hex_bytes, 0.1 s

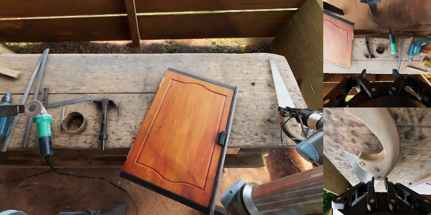R 637 753 362, -3 75 67, -100 -1 -3, 35. L -422 391 189, 1 87 49, -100 2 -1, 88. Camera 814, 0 90 44, 100 0 0

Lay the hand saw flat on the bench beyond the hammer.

7D08017C8800800800FFE800800800800800800000
